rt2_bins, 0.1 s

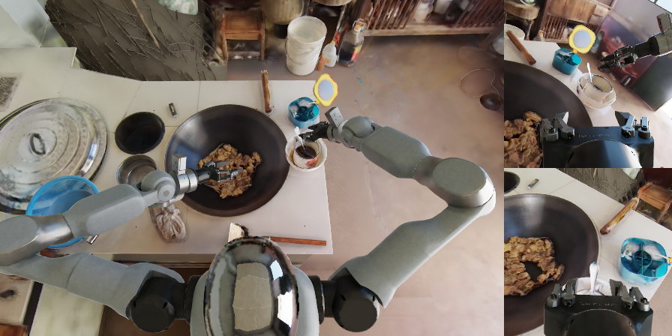R 624 -200 184, 49 42 -76, 65 -76 0, 51. L 444 74 245, 48 -72 -50, -58 -69 43, 76. Camera -12 -9 1210, 42 2 -91, 0 -100 -2

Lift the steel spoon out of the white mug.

0 129 129 128 128 128 128 128 128 127 128 128 128 128 68
